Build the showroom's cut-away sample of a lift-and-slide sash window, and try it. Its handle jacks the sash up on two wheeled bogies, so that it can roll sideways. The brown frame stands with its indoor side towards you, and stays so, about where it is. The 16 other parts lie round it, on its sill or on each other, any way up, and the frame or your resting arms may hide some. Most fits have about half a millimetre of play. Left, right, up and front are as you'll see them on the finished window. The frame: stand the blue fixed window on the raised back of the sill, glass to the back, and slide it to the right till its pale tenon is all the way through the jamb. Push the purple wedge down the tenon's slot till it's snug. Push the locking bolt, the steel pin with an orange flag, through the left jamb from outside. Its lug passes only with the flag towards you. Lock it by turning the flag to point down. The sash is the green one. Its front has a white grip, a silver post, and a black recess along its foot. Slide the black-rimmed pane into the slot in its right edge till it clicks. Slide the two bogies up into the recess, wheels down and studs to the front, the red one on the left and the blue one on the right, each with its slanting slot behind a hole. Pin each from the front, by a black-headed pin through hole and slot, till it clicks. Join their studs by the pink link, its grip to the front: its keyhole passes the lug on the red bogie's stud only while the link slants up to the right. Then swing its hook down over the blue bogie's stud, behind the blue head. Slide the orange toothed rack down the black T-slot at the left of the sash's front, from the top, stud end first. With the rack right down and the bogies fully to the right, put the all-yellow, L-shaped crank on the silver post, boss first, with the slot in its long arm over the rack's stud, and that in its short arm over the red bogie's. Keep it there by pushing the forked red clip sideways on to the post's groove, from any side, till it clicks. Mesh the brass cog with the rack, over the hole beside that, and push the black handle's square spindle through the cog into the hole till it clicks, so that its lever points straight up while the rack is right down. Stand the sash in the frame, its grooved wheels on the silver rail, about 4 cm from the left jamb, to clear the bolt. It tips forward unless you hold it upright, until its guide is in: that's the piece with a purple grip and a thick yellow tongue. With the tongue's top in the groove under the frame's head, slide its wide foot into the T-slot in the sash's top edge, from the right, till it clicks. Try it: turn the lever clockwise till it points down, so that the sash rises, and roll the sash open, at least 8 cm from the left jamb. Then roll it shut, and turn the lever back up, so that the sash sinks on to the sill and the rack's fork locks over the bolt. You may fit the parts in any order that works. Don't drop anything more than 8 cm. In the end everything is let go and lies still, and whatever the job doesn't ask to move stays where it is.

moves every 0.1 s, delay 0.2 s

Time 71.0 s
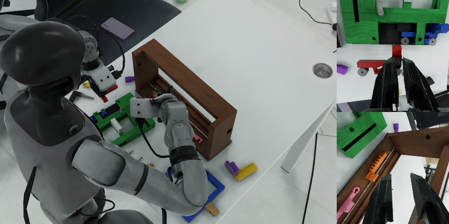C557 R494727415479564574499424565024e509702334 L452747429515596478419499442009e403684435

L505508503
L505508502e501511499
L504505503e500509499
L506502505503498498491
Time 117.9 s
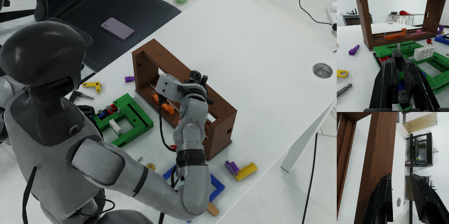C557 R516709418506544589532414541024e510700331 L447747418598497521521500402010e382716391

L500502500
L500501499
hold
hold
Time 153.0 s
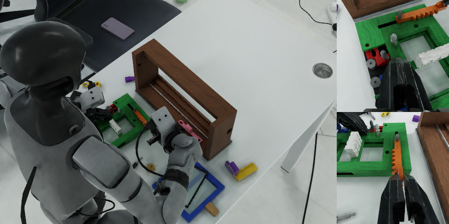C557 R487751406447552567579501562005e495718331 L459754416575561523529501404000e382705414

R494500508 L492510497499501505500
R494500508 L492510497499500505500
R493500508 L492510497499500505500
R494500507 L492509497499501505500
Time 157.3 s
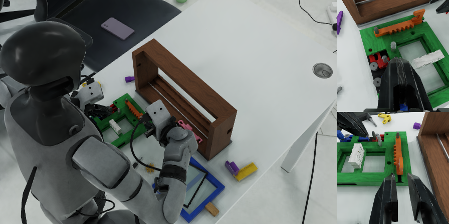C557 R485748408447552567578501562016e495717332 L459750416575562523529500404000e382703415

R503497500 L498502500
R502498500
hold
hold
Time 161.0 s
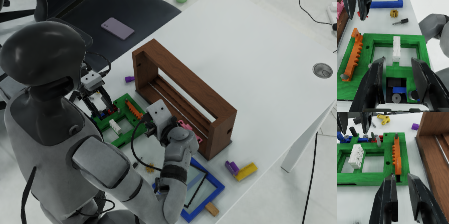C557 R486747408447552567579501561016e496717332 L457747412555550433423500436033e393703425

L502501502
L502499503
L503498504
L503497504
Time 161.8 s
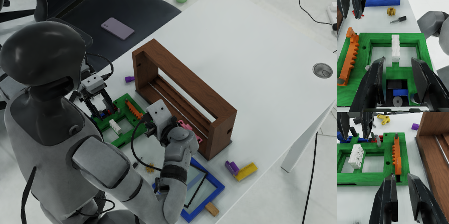C557 R486747408447552567579501561016e496717332 L458748411553550431421500439033e394704426

hold
hold
hold
hold
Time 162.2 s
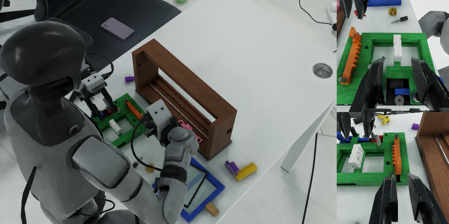C557 R486747408447552567579501561016e496717332 L458748412553550432421500438033e394705426

L505504494
L509507489
L509509487
L507509488
L505508490
L505507491
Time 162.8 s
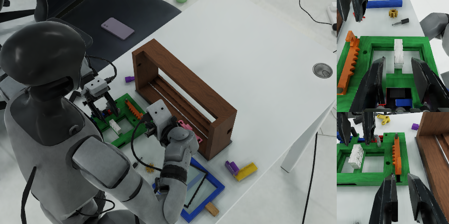C557 R486747408447552567579501561016e496717332 L461750409554550432421500438033e395706425

L504505493
L504505493
L503505493
L502504494
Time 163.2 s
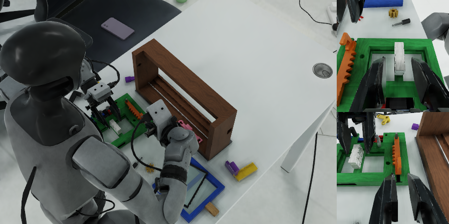C557 R486747408447552567579501561016e496717332 L462751407554550432421500438033e396708425

L502503495
L502503495
L501502495
L500502497
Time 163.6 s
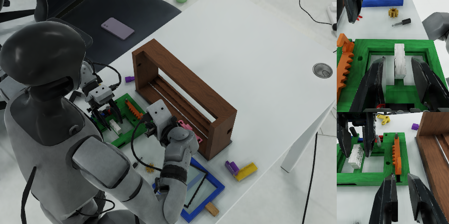C557 R486747408447552567579501561016e496717332 L463752406554550432422500438033e397709424

L500501497500501500467
L500501498500501500467
L500501497500501500481
L500501498500501500488
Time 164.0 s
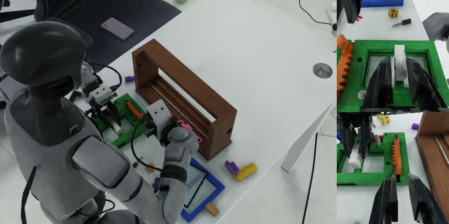C557 R486747408447552567579501561016e496717332 L464753405553550432421500438016e397709424

L500501498500501500488
L500501499500501500488
hold
hold
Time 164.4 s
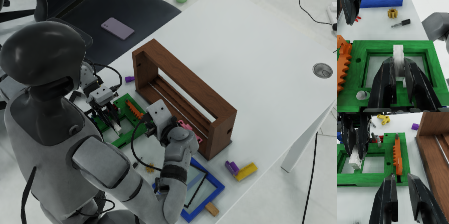C557 R486747408447552567579501561016e496717332 L464753405553550431421500439013e397709424

hold
hold
L499492499
L499484499
L499479502500495499490
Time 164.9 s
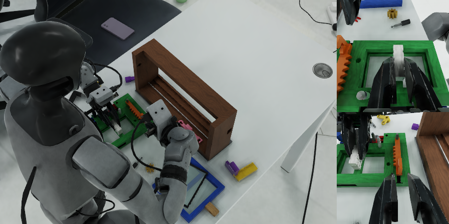C557 R486747408447552567579501561016e496717332 L464753405553550431421500439013e397709424

L502475505499490497490
L505476507500483496490
L506479508500480496490
L507482507500478496490
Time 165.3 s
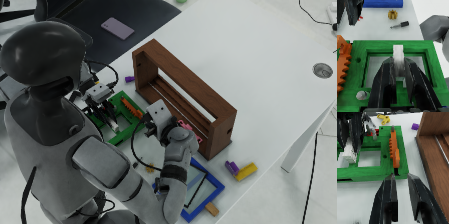C557 R486747408447552567579501561016e496717332 L462749405556552436426498433013e393705425

L508483508500478496490
L509485508501478496490
L508487508501478496490
L508488508501477496490e489498489
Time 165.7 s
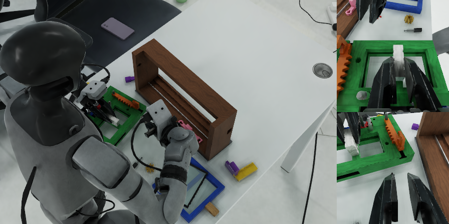C557 R486747408447552567579501561016e496717332 L462746407571552453447497415013e387700423

L507489508501477497490e490501489
L508489508502478496490
L508490509502478496490
L507492507501479497490
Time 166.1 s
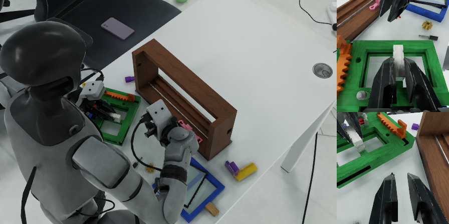C557 R486747408447552567579501561016e496717332 L463745410582552476473498404013e383699419

L506493506501480498490
L505495504501481498490
L504497503500481498490
L503498503500481498490
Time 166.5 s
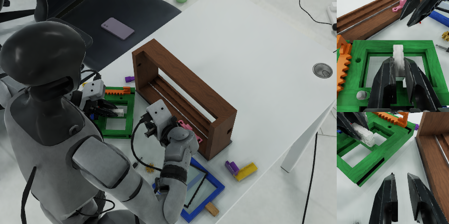C557 R486747408447552567579501561016e496717332 L465745413586552500500500400013e382702415

L503499503500481498490
L503500503501481498490
L504501504501482499490
L503499502501489499490
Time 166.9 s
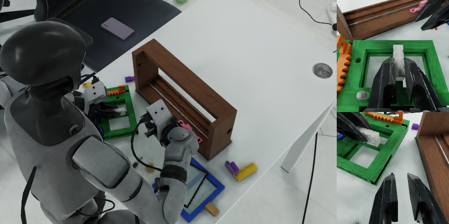C557 R486747408447552567579501561016e496717332 L466746414583552520525499403013e383709410

L503499501501494499490
L502501501502495498490
L504502501501495498490
L504502502501494498490
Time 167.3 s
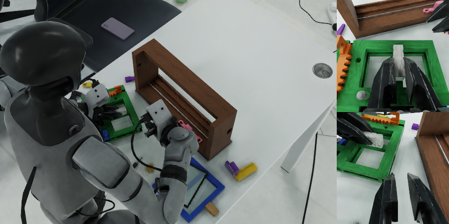C557 R486747408447552567579501561016e496717332 L466748416579552532538499408013e385714406

L504500501501496498490
L503498500501498498490
L502496499
L503494499501500497490
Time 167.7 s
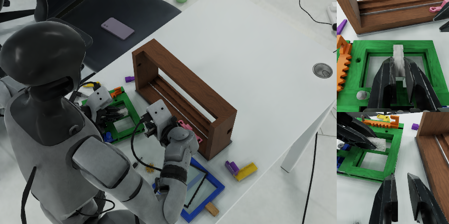C557 R486747408447552567579501561016e496717332 L467750416577553537544500410013e386717404

L503493499501500497490
L503493499501500497490
L503493499500500497490
L503493499500500497490
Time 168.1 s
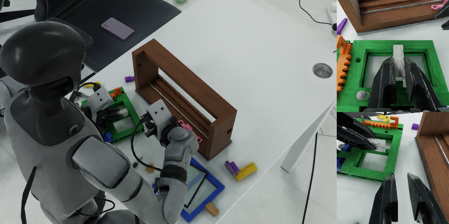C557 R486747408447552567579501561016e496717332 L467751416576553538544501410013e386717404

L502495499
L501498500
hold
hold
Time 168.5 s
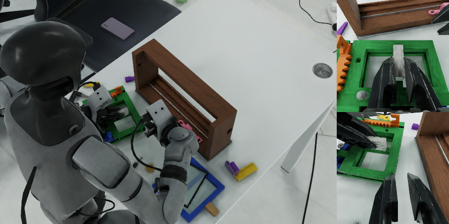C557 R486747408447552567579501561016e496717332 L468749416578551538544500410013e386717404

hold
L499503500
L499506500501500500490
L499509500
L500509500
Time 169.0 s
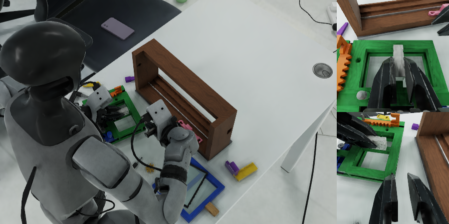C557 R486747408447552567579501561016e496717332 L467749416578550538545500410013e386717404

L500507500
L500506500
L500504500
L500502499
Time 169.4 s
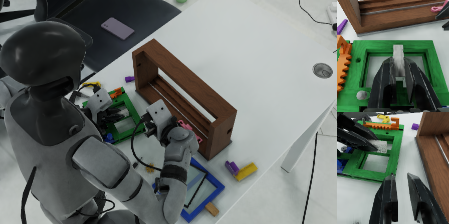C557 R486747408447552567579501561016e496717332 L467752416577550539545500411013e386717403

L500501499
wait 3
L499501500500500500514
L499501500500500500511
L494499497500500500508
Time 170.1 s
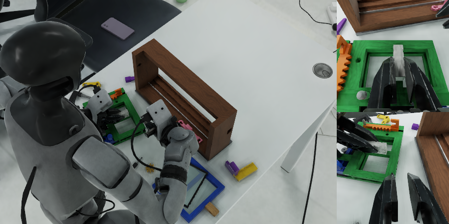C557 R486747408447552567579501561016e496717332 L467752416578550539545500411014e386717403

L488499494
L490496494
L492495495
L493496496
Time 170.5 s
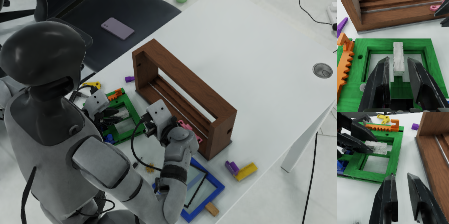C557 R486747408447552567579501561016e496717332 L465751415578549539545500410023e384716402

L492496496
L492497496
L492497497
L492497497
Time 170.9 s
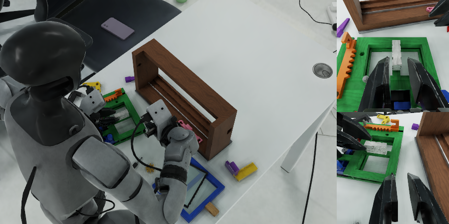C557 R486747408447552567579501561016e496717332 L463749414578549538544500410023e382714402

L494498498
L497499498
L498501499
L498502499
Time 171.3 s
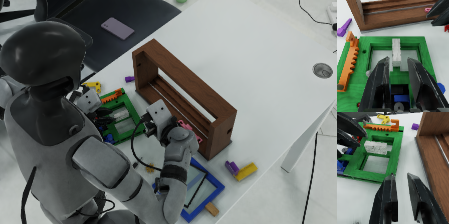C557 R486747408447552567579501561016e496717332 L461748413579548538544500410023e380712402

L497503499
L498503499
L498502499
L499502499
hold
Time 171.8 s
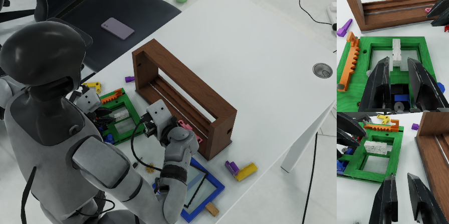C557 R486747408447552567579501561016e496717332 L461748413579548539544500410023e380711401

hold
hold
hold
R508490492 L500497499500501501517
R515480483 L500495498501503502517
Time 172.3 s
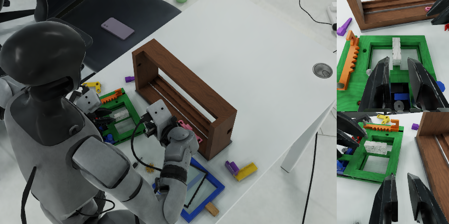C557 R486747408447552567579501561016e496717332 L461748413578549539544500410023e380711402

R516473480501501500500 L500493497501504501509
R516470481502502500500 L500494497501505501500
R518470480503502499500 L501494497502506501500
R518473483503502499500 L502496497502506502500
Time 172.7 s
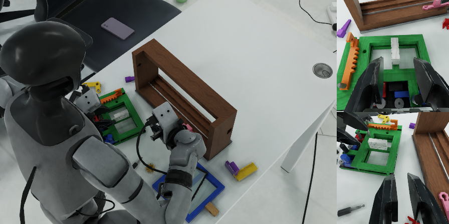C557 R490741402448553567580500561016e498714327 L461747412578550537541503409039e380710403

R517475485503503499500 L503496496502508502500
R517476485503503499500 L503496495503510503500
R517478484502504499500 L503496494503511504500
R518478486503504499500 L504496494504512504500
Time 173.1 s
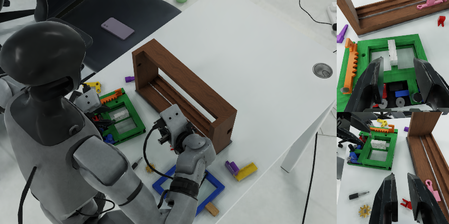C557 R496733395451552570581498558016e499709320 L461746411580551532533507406039e380709406

R518478486503504499500 L504497493504512504500e505493518
R519479486503504498500 L503497493504513504500e506492519
R523477484504506497500 L503498491504514505500
R527475482505507496500 L503499490504515506500
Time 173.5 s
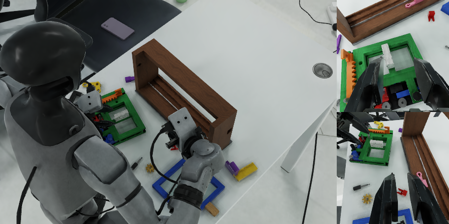C557 R502727389455552573584496555016e498705315 L462744409582553523518514403039e382707411

R532480487507510494500 L504498490504515506500
R537485494509514492500e493505496 L503498490504516506500
R526500507507512494500e494513504 L504496486503516505500
R515513516504509495500 L504496483502516505500
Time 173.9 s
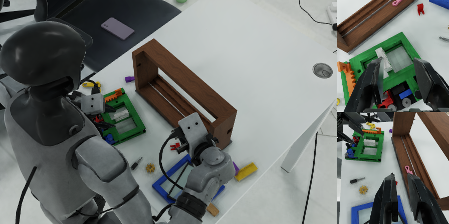C557 R510720384464549579588489547016e497703311 L463744408581557513500523403039e386704418

R505519519501504497500 L503497481501516505500
R499520517 L500500480501516507500
R500513509 L499500480501517508500
R501507503 L499500481502517508500
